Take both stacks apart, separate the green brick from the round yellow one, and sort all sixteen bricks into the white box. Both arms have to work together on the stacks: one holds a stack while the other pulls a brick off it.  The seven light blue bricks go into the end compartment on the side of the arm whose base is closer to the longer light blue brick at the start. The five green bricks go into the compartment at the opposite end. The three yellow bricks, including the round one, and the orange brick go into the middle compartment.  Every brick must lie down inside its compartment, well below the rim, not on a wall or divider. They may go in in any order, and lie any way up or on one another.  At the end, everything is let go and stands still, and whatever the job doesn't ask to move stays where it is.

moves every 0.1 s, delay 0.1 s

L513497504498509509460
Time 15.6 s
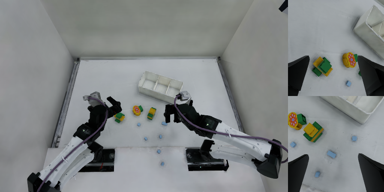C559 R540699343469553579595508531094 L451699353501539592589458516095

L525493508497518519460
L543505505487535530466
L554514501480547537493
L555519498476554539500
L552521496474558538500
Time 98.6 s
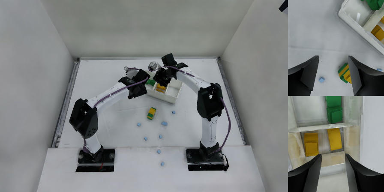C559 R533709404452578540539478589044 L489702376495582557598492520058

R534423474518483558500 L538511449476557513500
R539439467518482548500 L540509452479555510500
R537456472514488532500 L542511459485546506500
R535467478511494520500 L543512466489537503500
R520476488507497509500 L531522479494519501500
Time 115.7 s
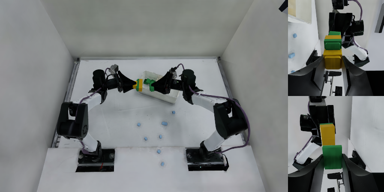C559 R514682376408515536517599503031 L486683379593511534512401499032

R494505497498501500490
R495504498
R496504498
R499504499
R500503499
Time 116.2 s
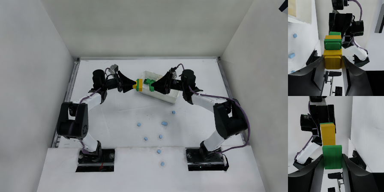C559 R513682375408515536517599502031 L486683379593511535512401499032

R500503498
R500503498
R500503498
R500503498
R500503498
R500503498
R500502498
hold
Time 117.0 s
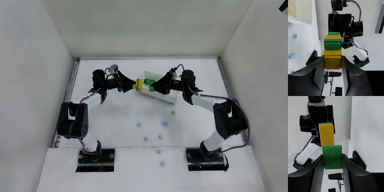C559 R514683375408515536517599501031 L486683379593511535512401499032

hold
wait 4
R511511501508494491490
R523523502516487481490
R535530515526482471490
R543530526534479465490
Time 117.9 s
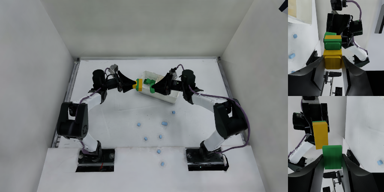C559 R516686376408520534525596509031 L486683379593511535512401499032

R537536536537476460490
R530544537537473455490
R512544534537466455490 L500499500501500500490
R501542532538461456490 L501497500503500499490
R490542522536456458490 L504487483514504499490
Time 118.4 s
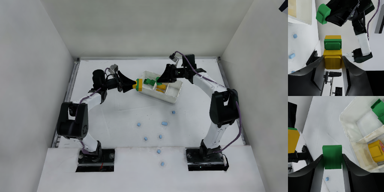C559 R524693394415543529552565555031 L486683379593511535512401499032

R481542511533451460490 L506478466526508498490
R471542508530452466490 L518475448538509496490
R467540511528454471490 L529474436547509494490
R463542520525467483490 L552481447546513492490
R459544528522478492490 L565488467542515490490
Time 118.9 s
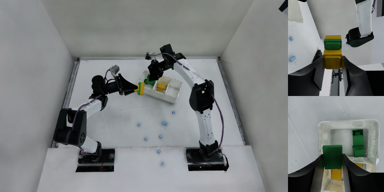C559 R509704407425565513527512596031 L491677367596498529507405470032

R477553513509489497490 L569498499533515490490
R489552509503495500490 L568507522525514491490
R501544501497500499490 L551506527516511493490
R505537496494503498490 L536503521509510496490
R504522498495503499490 L517501505503508499490
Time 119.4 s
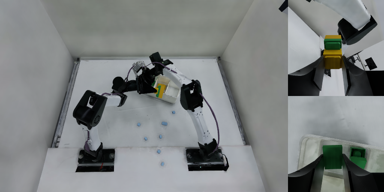C559 R501723409428569508514503599031 L517679369599484505490418443032

R504514499496503500490 L508500496500507500490
R504508500497502500490 L503507494496502501490
R504507499497501500490 L502514496493499501490
R504505499497501500490 L503514497493498501490
R504505498497501500490 L503514497493498501490
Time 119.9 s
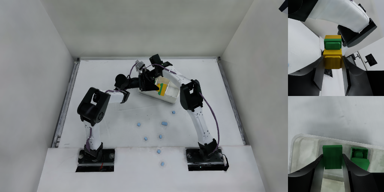C559 R501727409429570509516504599031 L519678371599483501487420442032

R504505498496501500490 L503511497495498501490
R504505497496500500490 L503510497495499501490
R504504498496500500490 L503510497495499501490
R504504497496500500490 L503510497496499501490
R504504497497500500490 L503510497496499501490
R504504497496500500490 L503510497496499501490
R504504497496500500490 L503510497496499501490
R504504497496500500490 L503510497496499501490
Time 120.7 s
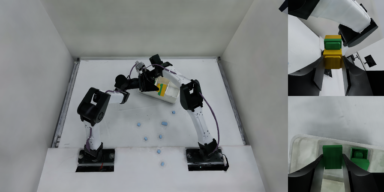C559 R501727409429569509516504599031 L519679371599483502487419443032

R503504497496500500490 L503508497496499500490
R503504497496500500490 L502505499
R503504497497500500490 L501503500
R502504496497500500490 L501502501
R502503496497500500490 L500502501
